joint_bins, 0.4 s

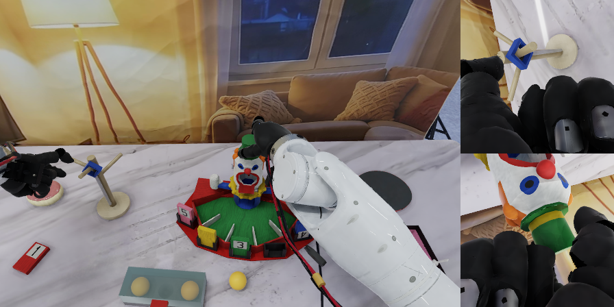R joints -62 -68 51 -94 -39 35 17, 591 -55 224, 32 57 -76, -87 49 1, 52, tips -68 -99 192, -56 -165 206, -50 -116 104, -25 -109 113, -14 -106 107. L joints 23 -16 -9 -96 -95 42 32, 533 370 217, 67 -58 -46, 2 63 -77, 40, tips -27 111 211, -13 153 212, -23 116 122, -2 109 119, 11 106 111. Camera 82 -8 695, 72 1 -69, 0 -100 -1

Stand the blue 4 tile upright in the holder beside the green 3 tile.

129 131 129 122 128 131 133 152 128 128 128 128 128 128 128 128 128 128 128 128 128 128 128 128 128 128 128 128 128 128 116 128 128 128 128 129 128 128 128 128 128 128 128 128 128 128
